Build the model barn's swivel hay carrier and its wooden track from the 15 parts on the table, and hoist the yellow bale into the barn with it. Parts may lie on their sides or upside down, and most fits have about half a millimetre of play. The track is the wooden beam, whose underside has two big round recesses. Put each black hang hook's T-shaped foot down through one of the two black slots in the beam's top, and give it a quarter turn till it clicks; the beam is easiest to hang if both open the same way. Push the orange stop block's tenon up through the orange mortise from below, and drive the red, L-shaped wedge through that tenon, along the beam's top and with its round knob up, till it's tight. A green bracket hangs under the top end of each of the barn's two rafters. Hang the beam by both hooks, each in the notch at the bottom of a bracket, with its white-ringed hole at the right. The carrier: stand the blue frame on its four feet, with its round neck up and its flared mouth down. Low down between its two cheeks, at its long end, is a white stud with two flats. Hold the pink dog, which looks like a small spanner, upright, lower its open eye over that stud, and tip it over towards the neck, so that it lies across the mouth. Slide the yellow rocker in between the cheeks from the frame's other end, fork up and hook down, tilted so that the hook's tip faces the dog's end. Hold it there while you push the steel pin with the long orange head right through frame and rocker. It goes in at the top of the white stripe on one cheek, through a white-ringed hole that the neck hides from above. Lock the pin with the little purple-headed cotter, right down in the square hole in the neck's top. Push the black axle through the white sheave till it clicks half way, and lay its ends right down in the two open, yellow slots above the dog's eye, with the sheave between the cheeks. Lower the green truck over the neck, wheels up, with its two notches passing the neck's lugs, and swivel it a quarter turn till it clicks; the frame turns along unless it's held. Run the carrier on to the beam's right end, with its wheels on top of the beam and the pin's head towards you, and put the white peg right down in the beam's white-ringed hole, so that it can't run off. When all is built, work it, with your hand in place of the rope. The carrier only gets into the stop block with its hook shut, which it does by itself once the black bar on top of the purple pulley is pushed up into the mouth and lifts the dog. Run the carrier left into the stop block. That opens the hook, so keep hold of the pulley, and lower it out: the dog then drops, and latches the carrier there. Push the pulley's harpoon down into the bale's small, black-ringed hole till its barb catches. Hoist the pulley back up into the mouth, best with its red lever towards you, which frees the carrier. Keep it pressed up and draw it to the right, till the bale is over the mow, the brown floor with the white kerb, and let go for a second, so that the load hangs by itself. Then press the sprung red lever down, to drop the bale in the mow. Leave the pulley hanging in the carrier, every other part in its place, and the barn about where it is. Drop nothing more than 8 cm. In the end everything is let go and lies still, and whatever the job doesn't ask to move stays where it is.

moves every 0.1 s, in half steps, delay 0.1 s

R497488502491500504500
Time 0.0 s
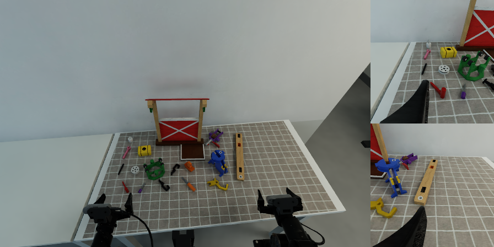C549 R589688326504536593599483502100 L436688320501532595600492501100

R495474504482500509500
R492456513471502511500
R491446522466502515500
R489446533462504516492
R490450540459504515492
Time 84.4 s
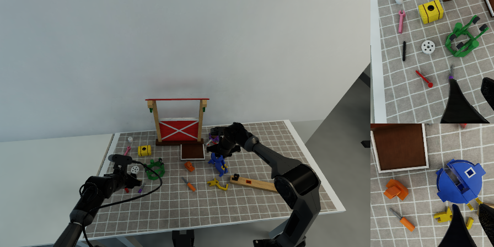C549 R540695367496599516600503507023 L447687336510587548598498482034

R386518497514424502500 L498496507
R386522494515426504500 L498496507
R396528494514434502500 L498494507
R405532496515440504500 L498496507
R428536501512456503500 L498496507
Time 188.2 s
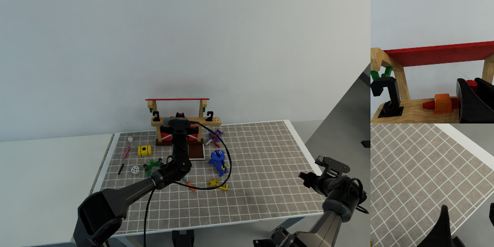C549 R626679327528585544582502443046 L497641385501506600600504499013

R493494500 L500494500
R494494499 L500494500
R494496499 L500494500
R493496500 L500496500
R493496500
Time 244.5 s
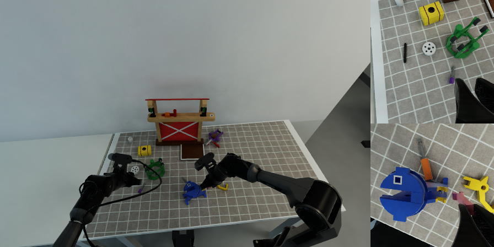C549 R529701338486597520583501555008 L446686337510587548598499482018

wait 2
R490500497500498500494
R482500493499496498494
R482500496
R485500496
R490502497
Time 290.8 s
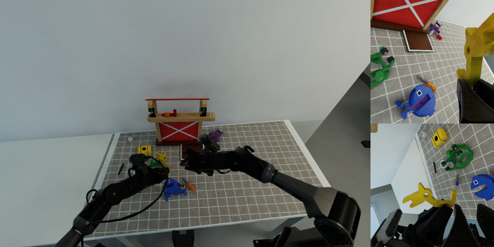C549 R499665337433570524567571479018 L483671337559558557579445473012

R529620479525446439505 L360580509484498576490
R535618479525446439506 L361566503482494570490
R537616480525444439500 L366554500482490563490
R541618485522442439505 L389538498484490549490
R543618488520442440500 L406528497487490539490
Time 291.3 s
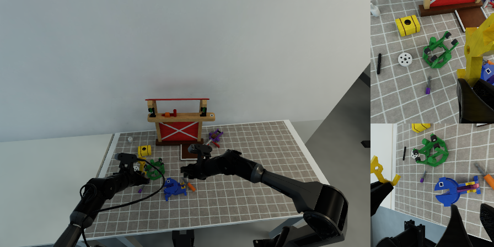C549 R504682335451585521587546519026 L456683338523583551597487478012

R544620492519442441505 L443520497489494523490
R544620495517444443500 L472514499494496512490
R537622500514450448500 L491512502495498504490
R534624502510454453500 L497510502
R525614504504466465500 L500510503
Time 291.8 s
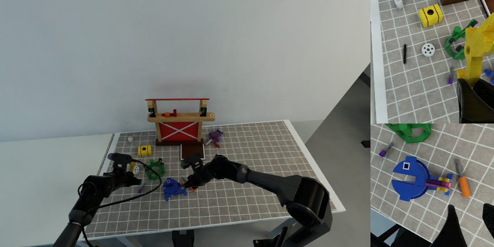C549 R510699336472594520583513554031 L447685337510587549598498482012

R518602507502478476500 L500510503
R514572502501488484500 L500510503
R513550498499494488500 L500510503
R515534494497496490500 L500508503
R517530493497496490500 L498506501
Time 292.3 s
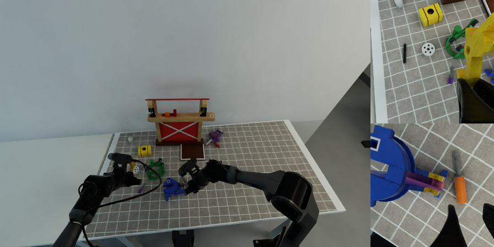C549 R511710338478595521577504564031 L447686337510587548598498482012

R517530493497496490500
R517530493496496488500
R517530493494498489500
R517530493494498489500
R517530493496498491500
R516530491496498491500
R516530491494498489500
R516530491494498489500
R516530491494498489500
R516528491494498489500
R516528491496498491500
R516524491496498491500
R514520492497498492500
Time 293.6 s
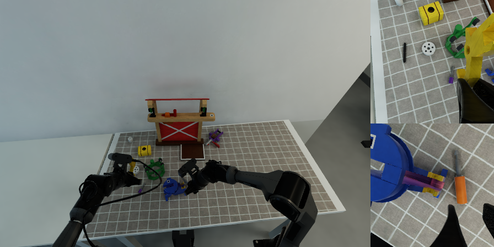C549 R511711338479596520576503564031 L447686337510587547598498482012

R514520492497498492500
R514520492497498492500
R514520492497498492500
R514520492497498492500
R512518493497498492500
R509512496
R506506498
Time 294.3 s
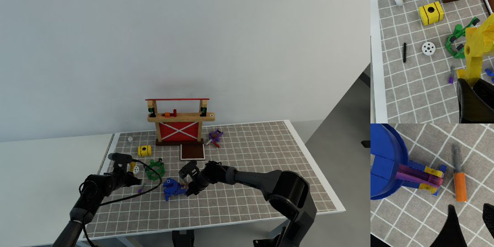C549 R513713338481596519576502565031 L447686337510587547598498482012

R504504499
R504504499
R501520502
R499532506499498498500
R496540508
R496532508
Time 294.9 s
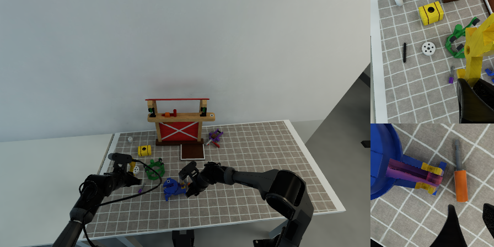C549 R513717337483597518575501566031 L447686337510587547598498482012

R493524508
R493520508501498502500
R496520508
R496518508
R496516508
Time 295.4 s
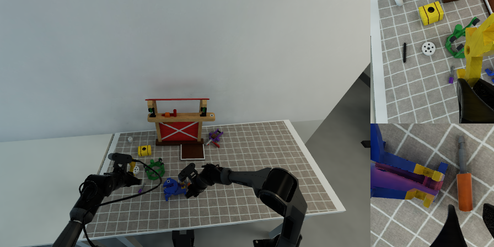C549 R512722339483597518574501567031 L447686337510587547598498482012

R495516506
R495514506
R496510505
R498504504
R498500504501502502469
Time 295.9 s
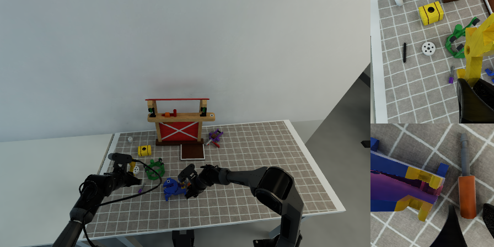C549 R512725339483597518574501567031 L447686337510587547598498482012

R498500504501502502469
R498500504501502502484
R497500502501502502486
R498500501501502502486
R498500501501502502486
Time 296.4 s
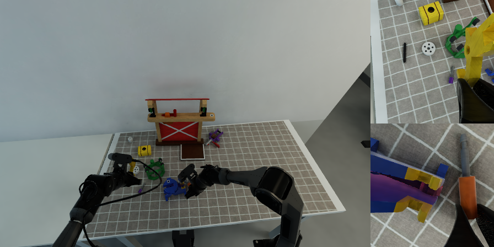C549 R512725339483597518574501567016 L447686337510587547598498482012

hold
hold
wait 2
R496474501 L512520493495516504490
R494446499500500503490 L522540486492532506490
R501418487497504500490 L534560475486550508490
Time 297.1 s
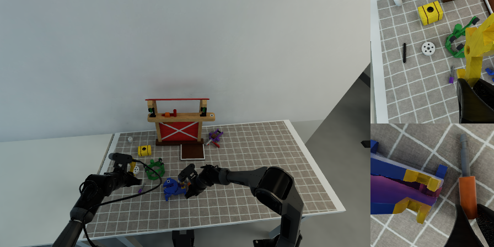C549 R512724339483597518575501566016 L447687337511588546598500478012

R501396477496510498490 L543570468485560506490
R510390443488528491490 L548570464488566504490
R520390413482542486490 L550568463490568500490
R526410391482554486490 L548562464494566499490
R528430383484560489490 L547556466498564497490
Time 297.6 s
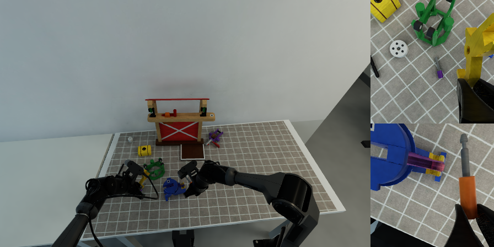C549 R514706330491599514584500554016 L455700330523592531580500440012

R501462380488560501490 L542546469501556494490
R481490377491556512490 L539538472504550492490
R448520396495538524490 L533530478504540492490
R421538417499522536490 L527524480504532492490
R406538460505504541490 L519516486502520493490
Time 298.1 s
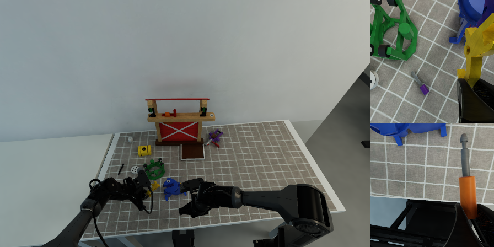C549 R512703306492599511597506522016 L461708325535591521553500415012

R407536492508494538490 L512510489499508496490
R421526518510490530490 L507506490
R434516531511490524490 L506506491
R459506525508494514490 L506506491
R477500517506496508490 L506506491
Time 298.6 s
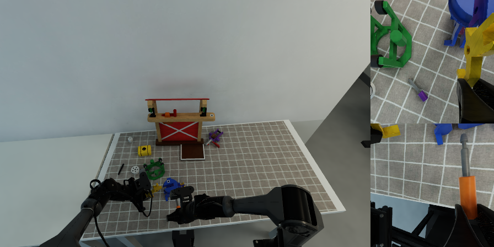C549 R496710305470594515594526524016 L463709324538590521547501412012

R488494507504496505490 L504506489
R491492504 L504506489
R492494503 L504504492
R494494502 L505504494
R494494502 L505504494
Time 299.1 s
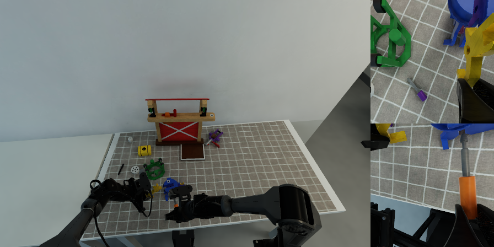C549 R495710306468593516593527526016 L463709324538590521548500412012

R495494504 L505502494
R495494504 L504502492
R494494502 L502502493
R494496502 L504502495
R494494502 L505502494
R494494502 L505504494
R494494502 L505502494
R494496502 L504502492
R494494502 L505502494
R494494502 L504502495
R494496502 L504502495
R494496502 L504502492
R494496502 L505502494
R494494502 L505502494
R494496502 L505502494
R496496501 L504502495
R494496502 L504502495
R496496501 L504502495
R496496501 L505502494
R496496501 L505502494
R496496501 L502502493
R496496501 L502502493
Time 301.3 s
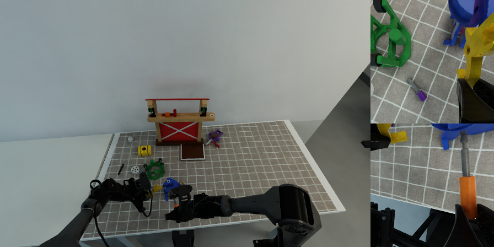C549 R494710306468593516592527527016 L463709324538590521548500412012

R496496501 L502502493
R496496501 L505502494
R497496502 L505502494
L504502492
L502502493
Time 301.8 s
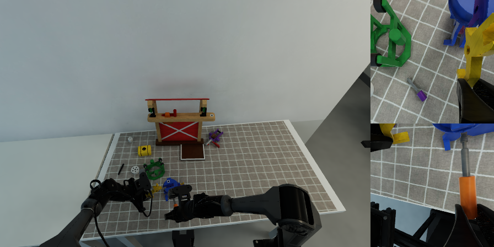C549 R494710306467593516592528527016 L463709324538590521548500412012

L502502493
L505502494
L507502492499502496490
L510500490498500494490
L508500491
L507500492
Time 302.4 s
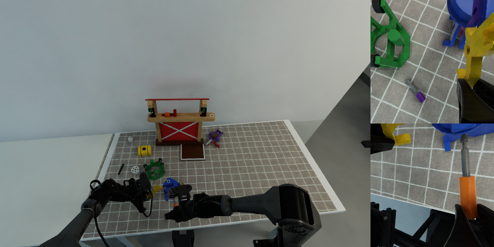C549 R494710307467593516592528527016 L463709324539590520548499413012

L504500492
L504500492
L504500492
L504500492
L504500492
L504500492
L502500493
L502500493
L504498495
L502498496
L502498496
L504498495
L504498495
L502498496
L502498496
L502498496
L504498495
L504498495
L502498496
L502498496
L502498496
L502498496
L502498496
L509498498
L514498502500502500490
L514498502
L512498503
L509498506
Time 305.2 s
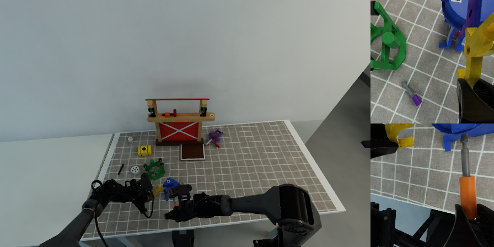C549 R494710307467593516592528527016 L465709323540590519548497412012

L509498508
L506498505
L504498499
L503498498
L504500495
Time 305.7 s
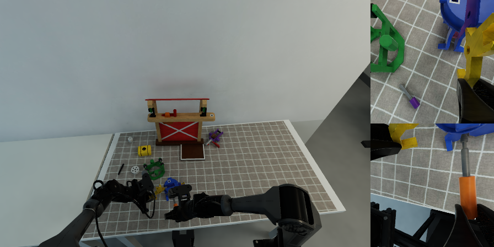C549 R494710307467593516592528527016 L466709323540590519548497412012

L502500496
hold
L502496503
L505496506
L505496506503504500490
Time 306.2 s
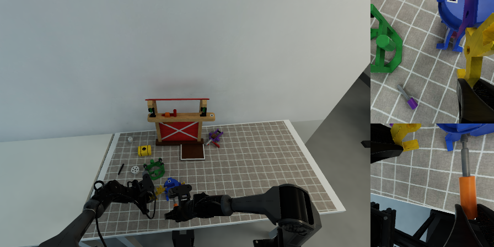C549 R494710307467593516592528527016 L467710322540590519548497412012

L504494509503508500490
L503494510503510500490
L502494513503514500490
L502494513502514499490
L504494512502514499490
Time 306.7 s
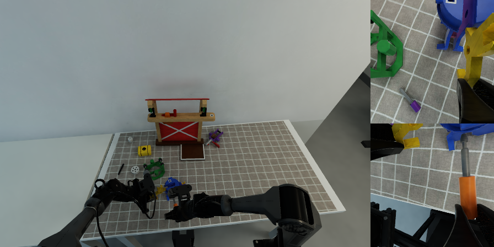C549 R494710307467593516592528527016 L467710323540590518544498410012

L504494512500514497490
L504494512502514499490
L506494511500514497490
L506494511499512498490
L507494510499512498490
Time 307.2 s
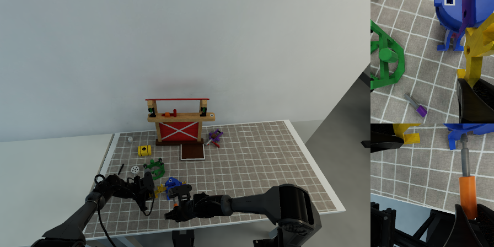C549 R494710307467593516592528527016 L467710325542590515536499407012

L510494510499512498490
L509496508502512499490
L510496507502512499490
L508496504500508500490
L506494505
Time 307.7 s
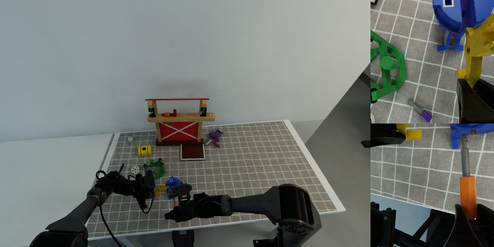C549 R494710307467593516592528527016 L467710326542590512530499405012

L505494504
L506496501
L506496501
L504496499
L504496499
L506496501
L506496501
L504496499
L504496499
L504496499
L504496499
L504496499
L503498500
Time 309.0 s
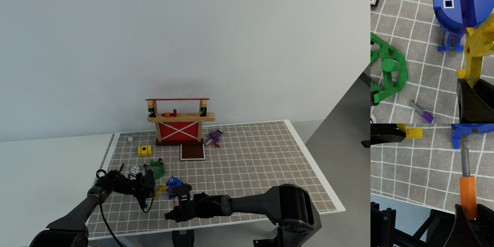C549 R494710307467593516592528527016 L468709327543590512529499404012

hold
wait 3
R507500500 L493500498
R513500501497500502490 L484502495500498500490
R520502503 L487502492500492500490
R521500505496500505490 L492502493500486500490
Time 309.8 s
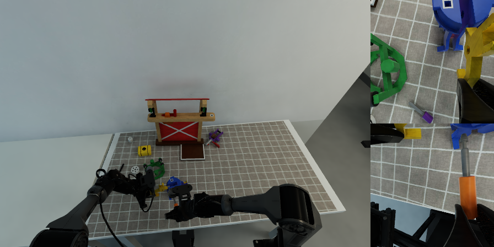C549 R495710307467593516592528527016 L467709326543590511529498404012

R519498506498498507490 L497502490501484502490
R516498505499498506490 L497502492503482500490
R511498502 L496500495504486502490
R507498500 L496502495504486502490
R504498499 L496500495503484500490
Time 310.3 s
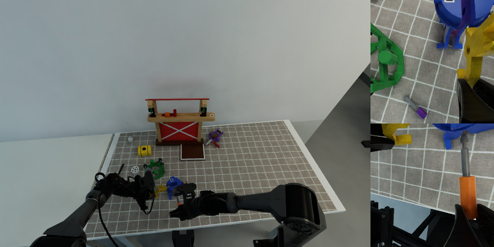C549 R498710308466593514592530527016 L467709325542590514537497407012

L495502494503482500490
L495502494501482502490
L498502494502482503490
L498502494504480502490
L495502496504486502490
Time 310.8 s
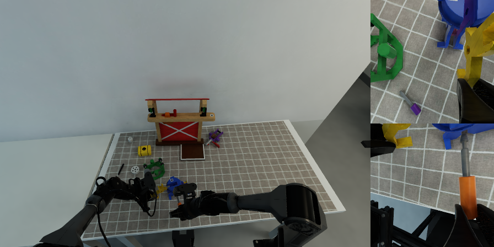C549 R498710308465593514591530527016 L468709324540590517546496411012

L494500499504490502490
L494500502504496502490
L494500502
L494500502
L494500502
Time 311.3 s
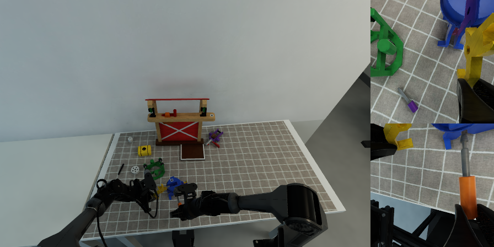C549 R498710308465592514591531527016 L468709323539590519549497413012

L494500502
L494500502
L496500501
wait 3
L499500506502498499490
L502498509
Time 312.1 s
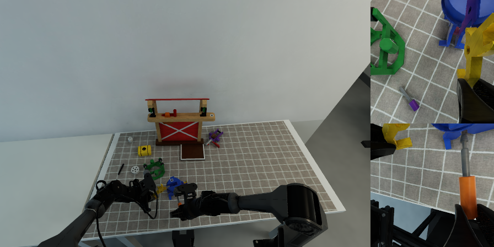C549 R498710308465592514591531527016 L468709323539590520550498413012

L503498508
L504498505
L504498505
L504498505
L504498505
L504498505
L504498505
L504498505
L502498503
L501500504
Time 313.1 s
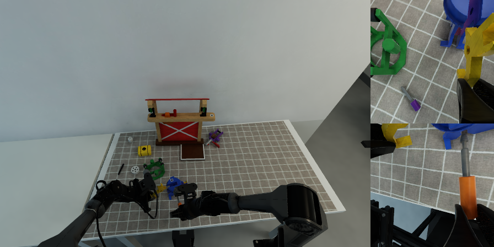C549 R498710308465592514591531527016 L468709324539590521550499414012

hold
hold
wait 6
L506500501
L510500503
L510500503
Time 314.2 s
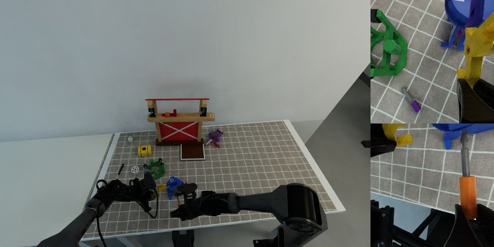C549 R498710308465592514591531527016 L468709324539590521550499414012

L508500501
L507500500
L507500500
L507500500
L507500500
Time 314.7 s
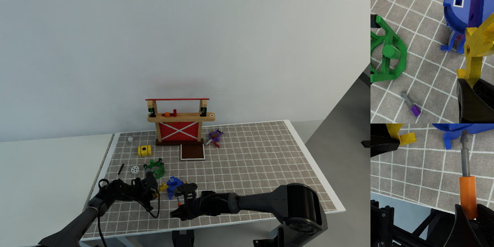C549 R498710308465592514591531527016 L470709325539589522550499414012

L504502495
L503502490
L502502489
L502502486
L501502487
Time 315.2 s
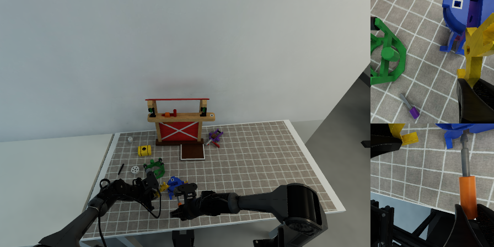C549 R498710308465592514591531527016 L471709325540589522551498414012

L501502487
L502502489
L504502492
L504502495498504501490
L502502496498506501490
